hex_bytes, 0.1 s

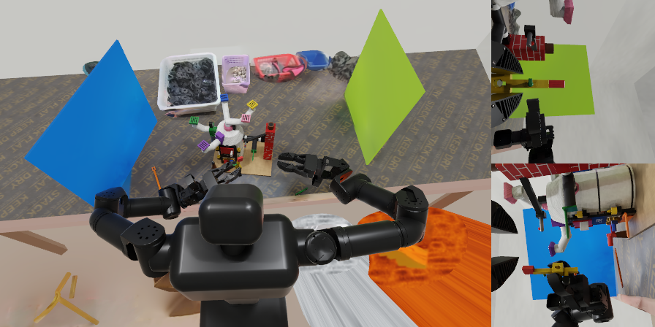R 132 968 558, -98 0 22, -21 -8 -97, 26. L -47 979 535, 85 -29 43, 46 2 -89, 22. Camera 1178, -1 87 49, 100 1 0

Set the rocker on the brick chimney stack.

80C7B0782846847800B627F77FE811884808828FFF
